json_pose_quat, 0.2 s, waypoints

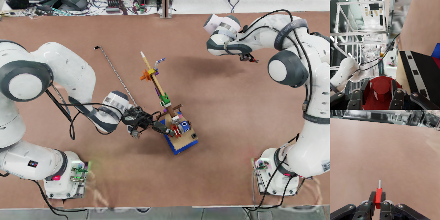R 561 -471 95, -27 -78 -56, -96 20 18, 10. L 124 -10 142, -46 -89 -6, 7 3 -100, 37. Camera -85 18 1042, 34 0 -94, -1 -100 -1
{"right": {"position": [0.561, -0.471, 0.095], "rotation": [0.408, 0.589, -0.658, 0.231], "gripper": 0.010}, "left": {"position": [0.124, -0.010, 0.142], "rotation": [0.146, -0.188, -0.703, 0.670], "gripper": 0.037}}

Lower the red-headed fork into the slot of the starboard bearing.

{"right": {"position": [0.532, -0.463, 0.132], "rotation": [0.393, 0.659, -0.608, 0.205], "gripper": 0.000}, "left": {"position": [0.130, 0.000, 0.142], "rotation": [0.142, -0.183, -0.706, 0.669]}}
